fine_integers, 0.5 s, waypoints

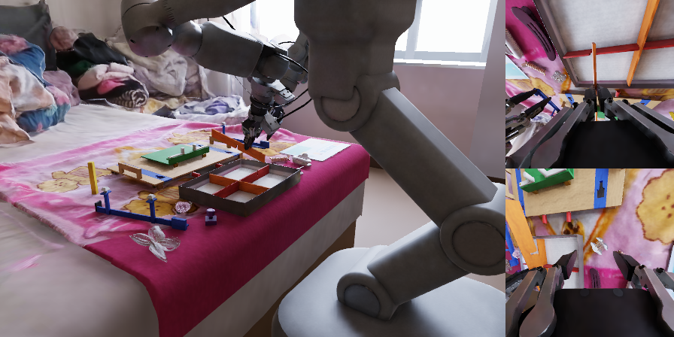R 372 -137 102, 21 35 -91, 7 -94 -34, 69. L 310 24 114, 44 -17 -88, 1 98 -18, 4. Camera -461 948 466, 59 -73 -33, -78 -63 0
37194,-13675,10206,-27708,-384,-3107,6877,31048,2447,11440,-410,26701,-2462,358

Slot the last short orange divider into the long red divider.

31763,-19103,8482,-29815,767,-1436,6980,25644,720,8369,-1150,28249,-257,0
